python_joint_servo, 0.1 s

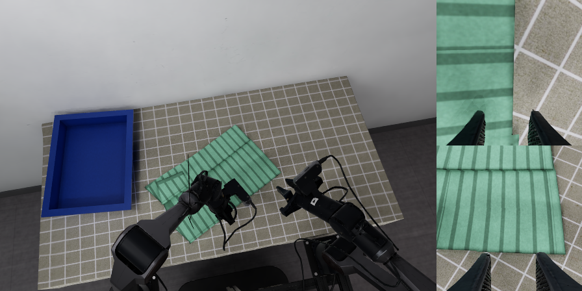R joints 26 45 -27 1 32 -2, 204 -184 179, 62 34 -70, 49 -87 1, 28. L joints -48 109 -66 -19 50 28, 194 1 37, -15 -17 -97, -89 -41 21, 27. Camera 23 50 1036, 37 -8 -93, -20 -98 0
right.servo_j([0.453, 0.781, -0.467, 0.011, 0.553, -0.028])
right.gripper.move(0.028)
left.servo_j([-0.831, 1.897, -1.156, -0.330, 0.879, 0.484])
left.gripper.move(0.027)

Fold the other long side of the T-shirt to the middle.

left.servo_j([-0.838, 1.909, -1.148, -0.335, 0.859, 0.485])
left.gripper.move(0.028)
